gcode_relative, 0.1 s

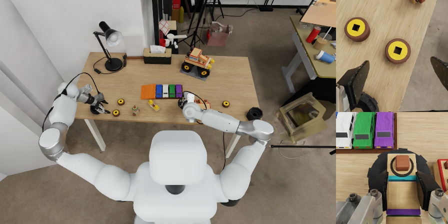R 631 -75 95, 71 3 -70, 4 -100 -1, 31. L 565 440 88, 19 -47 -86, -93 -37 -1, 76. Camera -171 20 1177, 55 2 -84, 2 -100 -1

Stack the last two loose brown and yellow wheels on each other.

T1 G91 G1 X-0.4 Y0.5 Z-11.8 A0.2 B0.0 C-0.4 S18.1
T2 G91 G1 X0.0 Y0.0 Z0.0 A0.0 B0.0 C0.0 S75.2
